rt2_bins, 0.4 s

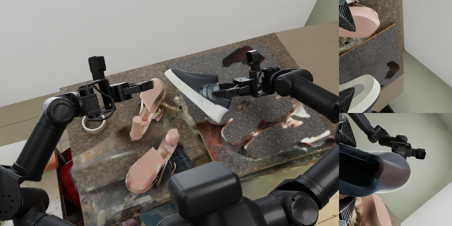R 470 -188 205, 8 100 1, 76 -6 -65, 83. L 552 11 239, 42 -80 -43, -55 -60 58, 95. Camera -81 129 1017, 52 -16 -84, -30 -95 0

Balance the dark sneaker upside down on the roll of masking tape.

0 161 166 157 189 167 113 141 122 124 150 77 136 133 0
